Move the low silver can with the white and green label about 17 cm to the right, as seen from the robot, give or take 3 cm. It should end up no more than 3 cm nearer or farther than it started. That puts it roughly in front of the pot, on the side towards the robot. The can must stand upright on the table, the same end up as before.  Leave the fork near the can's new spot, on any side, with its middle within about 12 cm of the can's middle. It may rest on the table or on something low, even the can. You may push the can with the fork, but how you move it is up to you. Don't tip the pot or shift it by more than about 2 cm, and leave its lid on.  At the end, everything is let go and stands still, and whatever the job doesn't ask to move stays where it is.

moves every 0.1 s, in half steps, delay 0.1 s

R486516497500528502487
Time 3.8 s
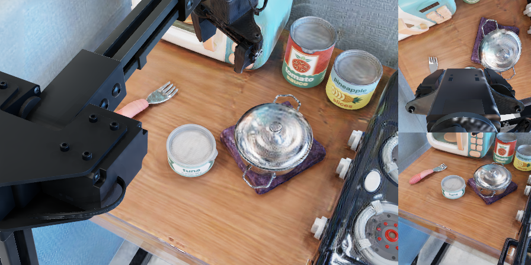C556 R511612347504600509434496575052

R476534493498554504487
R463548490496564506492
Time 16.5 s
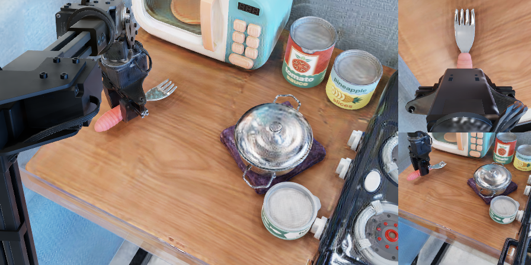C556 R477643350498600496436502577021

R500494504
R500496502
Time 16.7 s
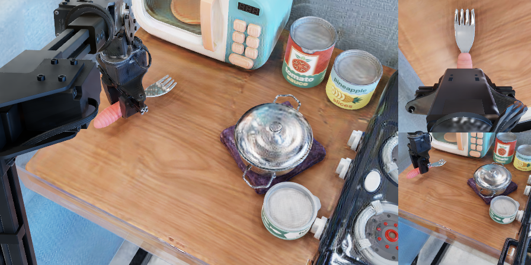C556 R477643350498600496436502577021

R500496502
R500496504
R500496502
R500496502
R500496502
R500496502
R500496502
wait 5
R506498492500516500490
R513498479500532500490
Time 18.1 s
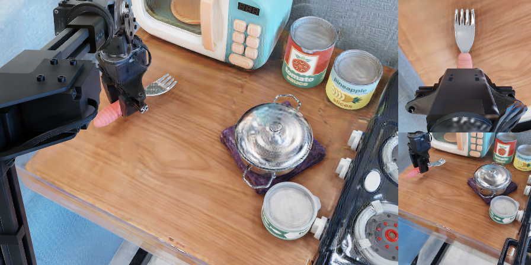C556 R477642350498600497440501580021

R515498475500536500490
R515502473498536500490
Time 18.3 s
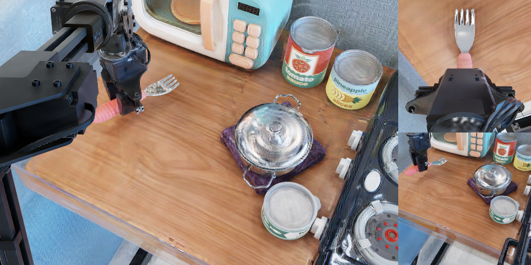C556 R477641348498600497450501587021

R519502473500538500490
R519500473500538500490
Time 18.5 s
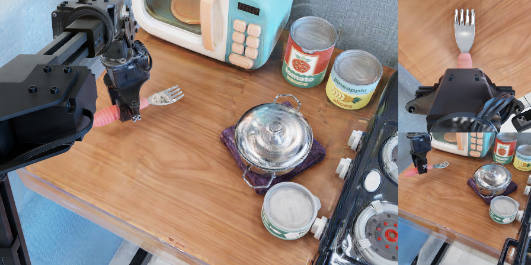C556 R479641346498600497462502593021

R519500473500538500490
R519502473502538500490
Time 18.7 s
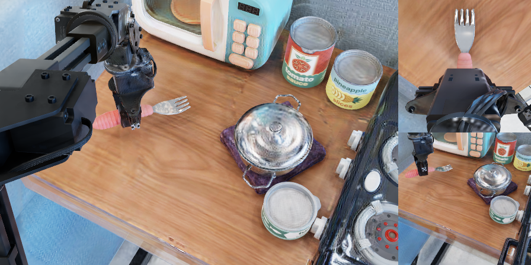C556 R480641343498600497476502597021

R521502473500538500490
R521500473500538500490
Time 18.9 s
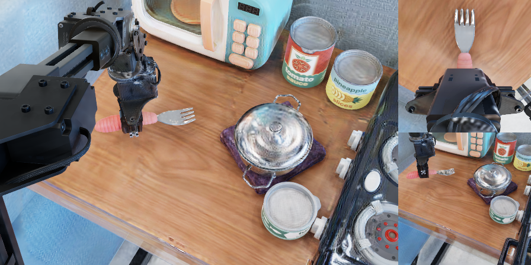C556 R482641340498600498489502599021

R519502473500538500490
R519502473500538500490
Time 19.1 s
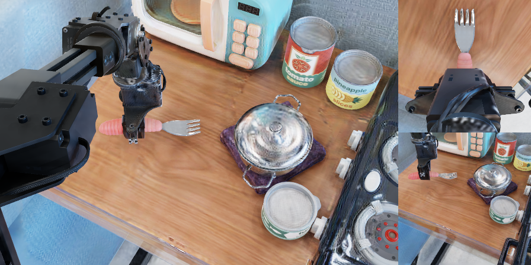C556 R484641338497600498503502600021

R521502475500538500490
R521502475502538500490
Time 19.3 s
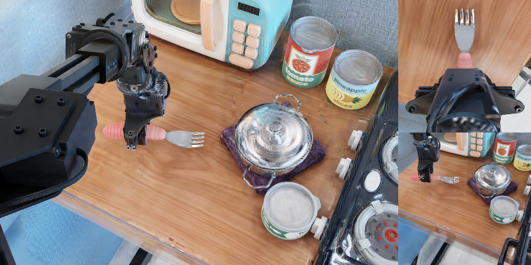C556 R485640335497600498517503599021

R528502463502530500490
R534504452500520500490
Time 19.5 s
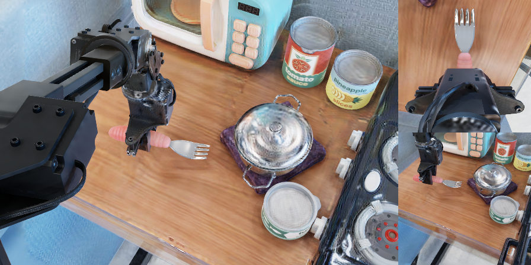C556 R487641332498600499526502596021

R546504446500522500490
R551506442500522500490
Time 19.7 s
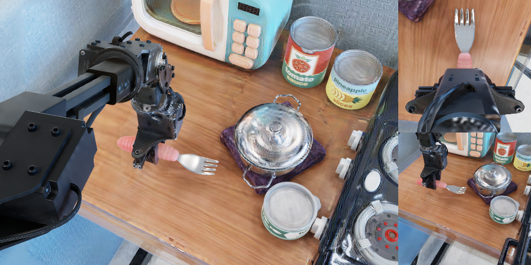C556 R491641327498600498533502594021

R553506442500522500490
R551512444500522500490
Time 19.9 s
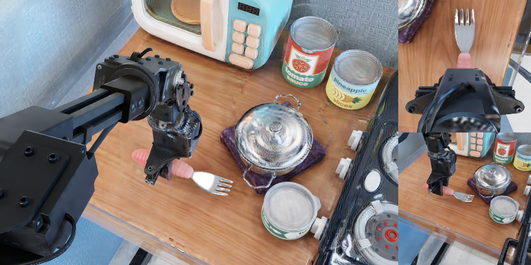C556 R496641322497600498542503591021

R548514450502520500490
R538514456500516500490
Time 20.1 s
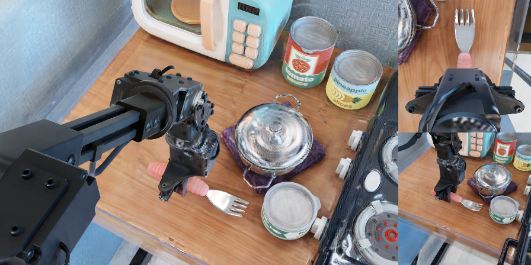C556 R501642317498600499548502588021

R527520467500508500490
R517526477
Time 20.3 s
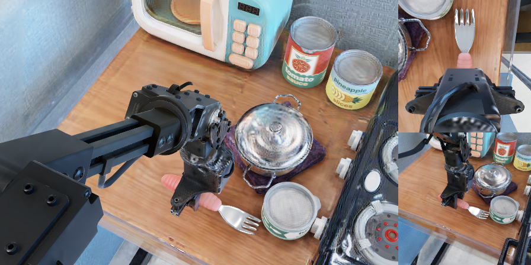C556 R504643314498600500551501586021

R513526481
R507518488
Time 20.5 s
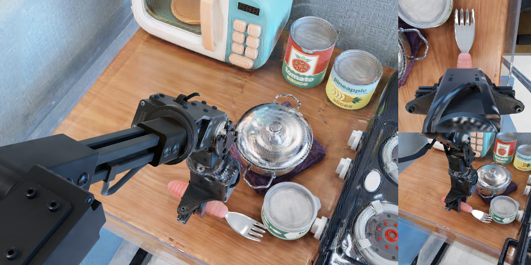C556 R505644313499600501551499586021

R503518488
R501522488
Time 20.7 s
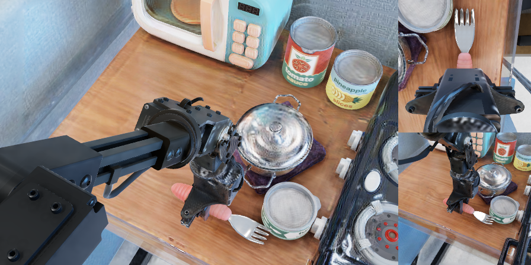C556 R506645313500600502551499586021

R503524488
R504522490
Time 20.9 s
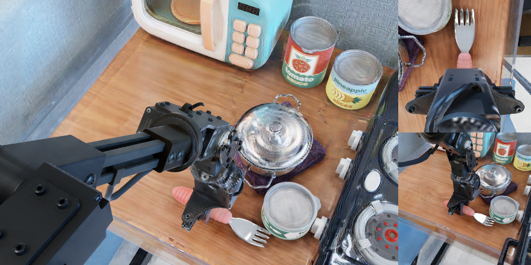C556 R506647312500600501551499586021

R503522488
R503522488
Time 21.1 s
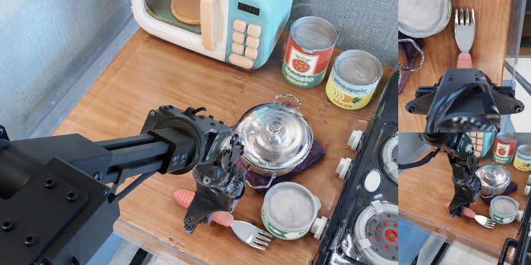C556 R507648312500600501550499586021

R502516490
R498510492
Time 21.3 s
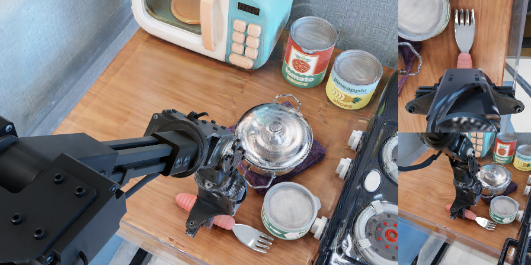C556 R507649311500600501550499586021

R498510492
R500510492
R500510492
R500510492
R498510492
R500510492
R500510492
R500510492
R500510492
R500510492
R500510492
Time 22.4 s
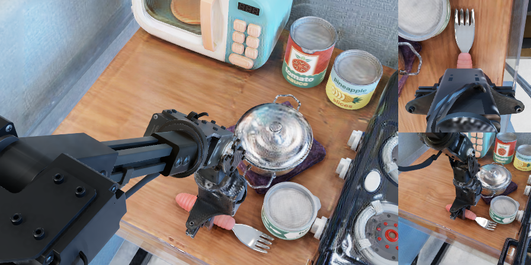C556 R507649311500600501550499587021

R500510492
R500508494
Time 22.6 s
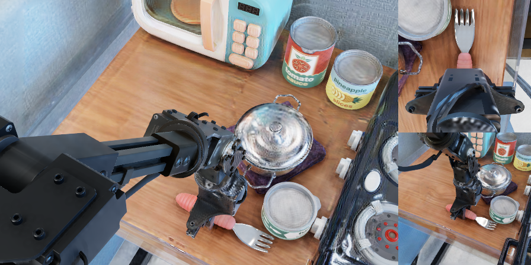C556 R507649311500600502549499587021

R500508494
R498508494
R498508494
R500508492
R500506494
R500506494
R500508494
R500508494
R498508494498502502515
R500506494498502502515
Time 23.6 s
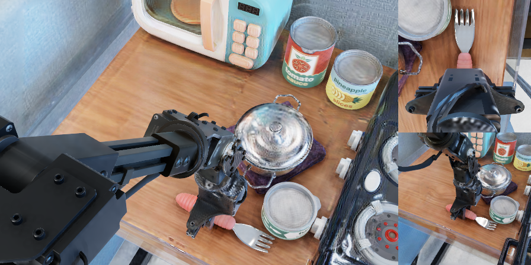C556 R507649311500600502550498587023

R500506492498502502511
hold
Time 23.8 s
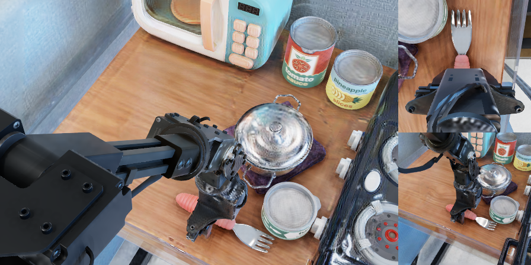C556 R507650310499600500550500586034

hold
hold
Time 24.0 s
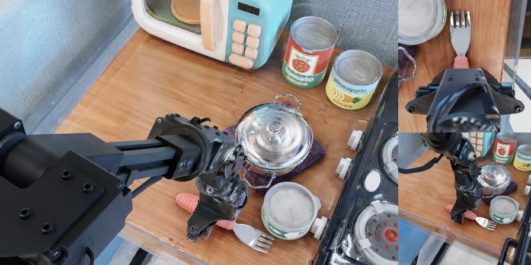C556 R507650310499600500551500586034

R498474500
R498448502
R500422502
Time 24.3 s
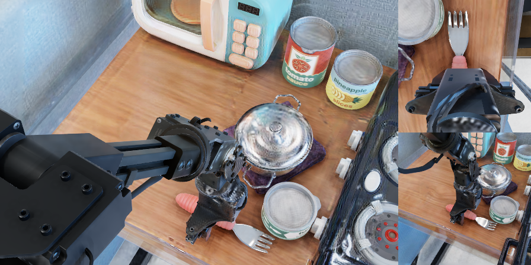C556 R506648308497600497550504586034

R502404502
R504410506504500498518
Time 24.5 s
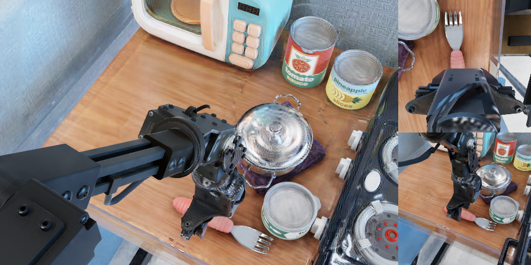C556 R505639308496600497550505586034

R504424506504502498518
R504458504502502498510
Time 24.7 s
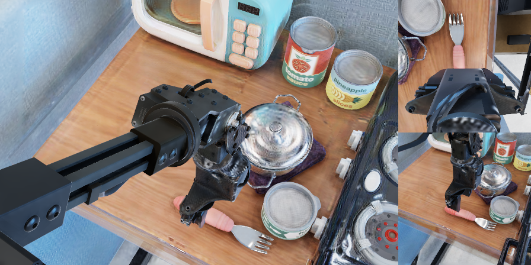C556 R506632309496600497550504586051

R504482504
R500494500
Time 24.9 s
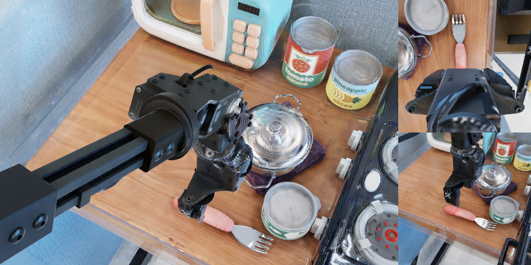C556 R506631309496600499550503586051

R500494500
R500494500
R500494500
R500494500
R500494500
R500494500
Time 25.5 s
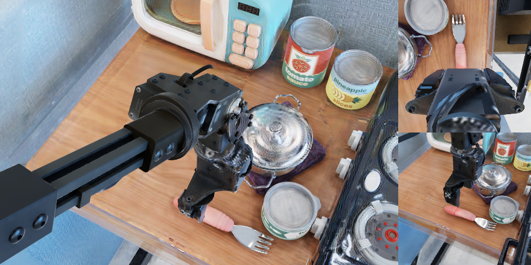C556 R506631309496600498550503586051

R500496500
hold
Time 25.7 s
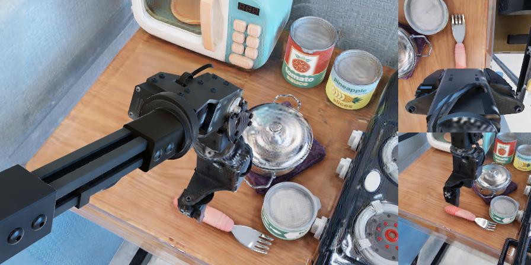C556 R506630309496600498550503586051

hold
hold
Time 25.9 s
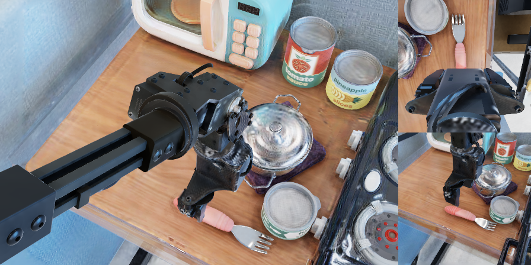C556 R506630309496600498550503586051

hold
hold
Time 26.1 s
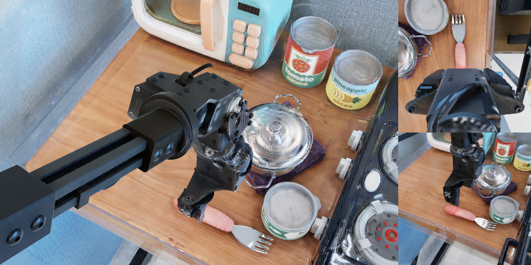C556 R506630309496600499550503586051

hold
hold
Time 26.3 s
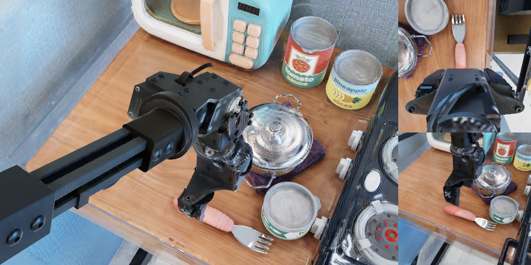C556 R506630309497600498550503586051

hold
hold
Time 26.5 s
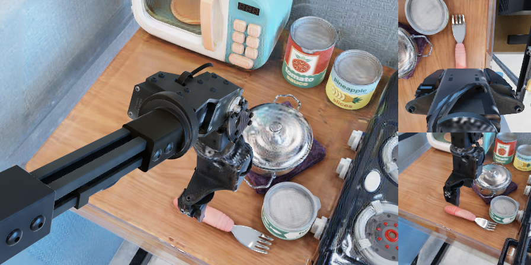C556 R506630309497600498550503586051

hold
hold
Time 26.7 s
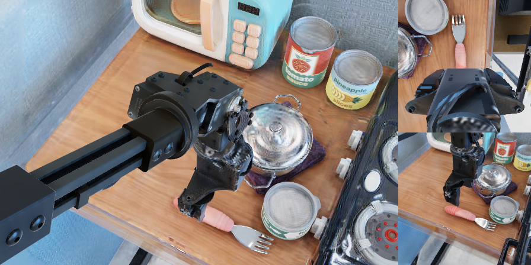C556 R506630309497600498550503586051

hold
hold
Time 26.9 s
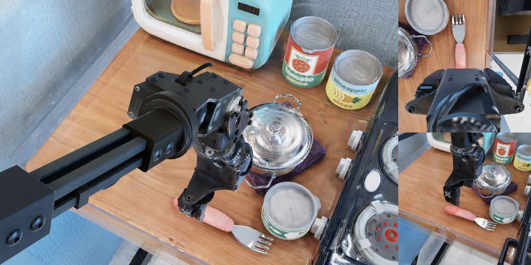C556 R506630309497600498550503586051

done
